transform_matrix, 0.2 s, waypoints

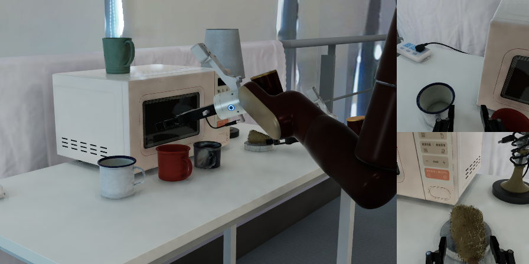R 578 -296 35, 94 31 -17, 32 -95 1, 65. L 583 210 165, 89 30 -33, 32 -95 0, 39. Camera -225 1095 407, 61 -76 -21, -78 -62 0
right matrix: 0.158 0.316 0.935 0.578 0.060 -0.949 0.311 -0.296 0.986 0.007 -0.169 0.035; gripper: 0.065
left matrix: 0.316 0.319 0.893 0.583 0.108 -0.948 0.300 0.210 0.942 0.001 -0.334 0.165; gripper: 0.039

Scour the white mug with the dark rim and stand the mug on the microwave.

right matrix: 0.158 0.316 0.935 0.578 0.061 -0.949 0.311 -0.296 0.986 0.008 -0.169 0.035; gripper: 0.066
left matrix: 0.315 0.377 0.871 0.566 0.133 -0.926 0.353 0.223 0.940 0.005 -0.342 0.134; gripper: 0.040
